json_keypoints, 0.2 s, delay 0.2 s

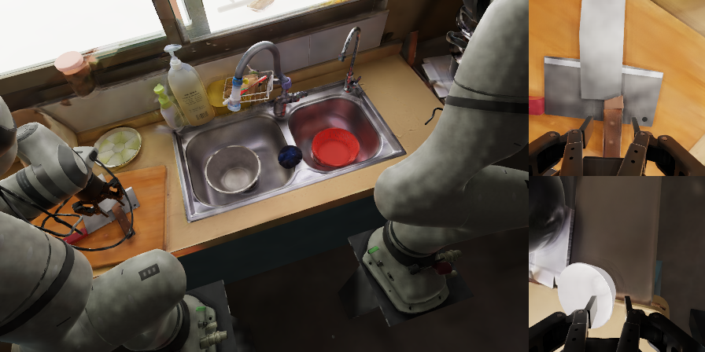R 274 -761 67, 37 0 -93, -93 0 -37, 39. L 379 445 58, -4 -1 -100, 38 -93 -1, 52. Camera -127 33 831, 51 -7 -86, -29 -95 -9
{"right": {"points": [229.8, -761.6, 178.8, 301.9, -761.4, 78.4, 247.0, -761.4, 56.4]}, "left": {"points": [384.4, 446.3, 178.2, 393.1, 411.6, 58.1, 365.6, 478.3, 58.5]}}

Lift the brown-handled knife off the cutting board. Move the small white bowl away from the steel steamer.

{"right": {"points": [235.2, -761.2, 164.4, 307.8, -761.0, 64.4, 252.7, -761.0, 42.0]}, "left": {"points": [383.0, 446.3, 162.8, 391.9, 411.4, 42.8, 364.3, 478.5, 43.1]}}
